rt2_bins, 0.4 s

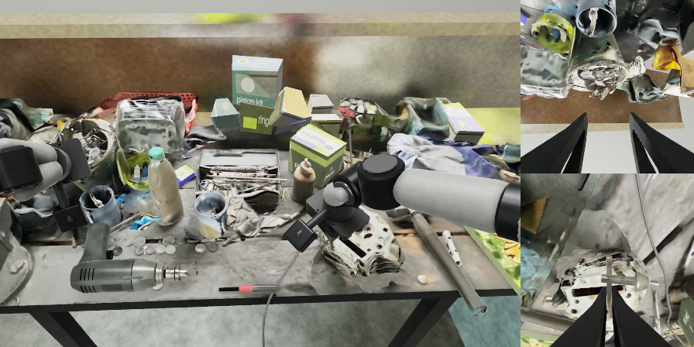R 391 -129 132, 5 -7 -100, 82 57 0, 5. L 469 379 257, 67 30 -68, -41 91 0, 39. Camera -28 38 743, 70 -3 -72, -3 -100 1

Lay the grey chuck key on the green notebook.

0 127 90 127 129 129 124 255 128 128 128 128 128 128 139
